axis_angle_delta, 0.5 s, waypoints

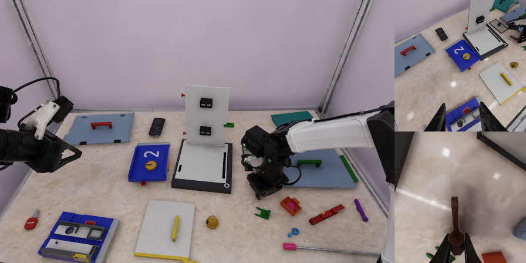R 286 -190 18, 7 3 -100, 41 -91 0, 17. L 239 294 265, 60 -43 -68, -58 -81 0, 43. Camera -174 19 664, 76 -2 -65, -2 -100 0

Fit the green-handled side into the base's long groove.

right position: 0.3 0.2 11.7; rotation: 0.50 -0.82 0.28 1.8; gripper: 0.0
left position: 0.0 0.0 0.0; gripper: 4.4
